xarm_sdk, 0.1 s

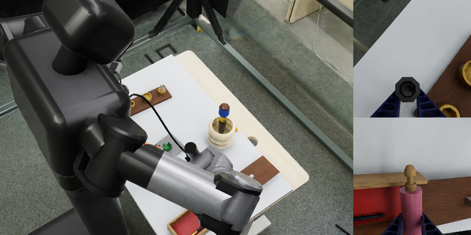R 306 -243 98, 27 9 -96, 95 13 28, 21. L 258 332 66, 55 38 -75, 59 -81 2, 20. Camera -134 -641 1369, 32 47 -83, 83 -56 0
right.set_servo_cartesian([305.6, -243.5, 98.0, 163.7, -3.1, 98.6])
right.set_gripper_position(174)
left.set_servo_cartesian([258.1, 331.7, 65.5, 178.3, -41.5, 37.1])
left.set_gripper_position(163)

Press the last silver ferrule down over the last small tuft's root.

right.set_servo_cartesian([305.6, -243.6, 97.9, 163.8, -3.1, 98.6])
right.set_gripper_position(0)
left.set_servo_cartesian([289.9, 317.4, 79.4, 179.5, -41.0, 14.4])
left.set_gripper_position(0)
